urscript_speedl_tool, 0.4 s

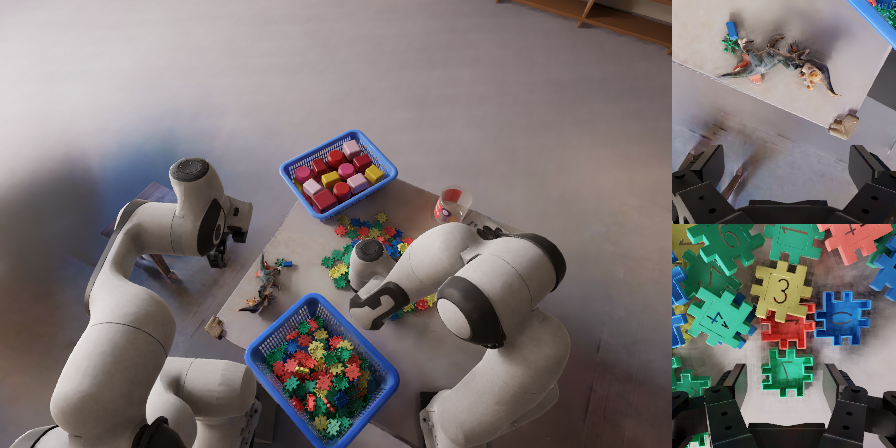R 95 1192 439, 0 100 0, 33 0 -94, 53. L -263 908 464, -2 100 2, -8 2 -100, 85. Camera 1217, 1 86 51, 100 -1 0

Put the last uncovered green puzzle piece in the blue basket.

speedl(in_tool([0.001, 0.000, 0.006, 0.00, 0.00, 0.00]), a=5) # right
rq_move(95) # right
speedl(in_tool([0.000, 0.000, 0.000, 0.00, 0.00, 0.00]), a=5) # left
rq_move(0) # left
